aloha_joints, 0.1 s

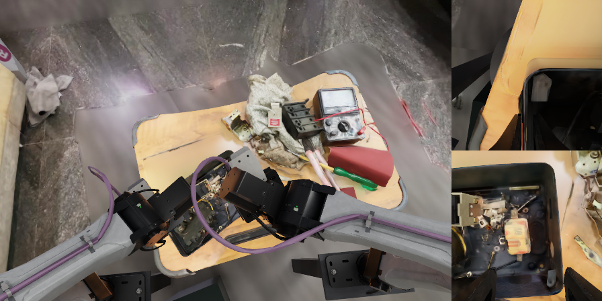R joints 62 85 57 -40 16 31, 195 -40 120, 42 20 -89, 46 -89 2, 50. L joints -52 78 42 -52 -10 -85, 149 166 57, 15 8 -99, 54 -84 1, 9. Camera 53 21 798, 33 -3 -95, -9 -100 0
[-0.911, 1.368, 0.728, -0.903, -0.170, -1.479, 0.09, 1.084, 1.478, 0.994, -0.696, 0.281, 0.546, 0.56]

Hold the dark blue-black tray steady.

[-0.908, 1.383, 0.706, -0.880, -0.170, -1.468, 0.00, 1.106, 1.478, 0.977, -0.683, 0.248, 0.525, 0.57]
